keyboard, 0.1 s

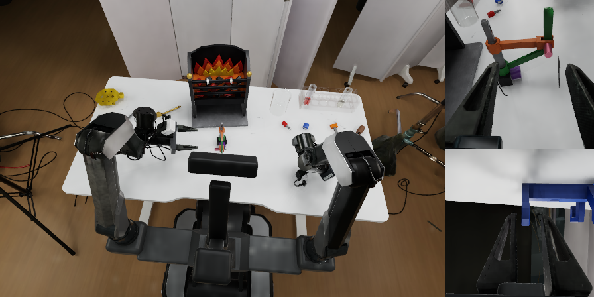R 413 855 417, 74 63 23, -29 -1 96, 21. L -96 766 483, 98 19 7, 5 14 -99, 60. Camera 902, 1 87 50, 100 -1 0

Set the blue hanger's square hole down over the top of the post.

R> d2 f2 w1
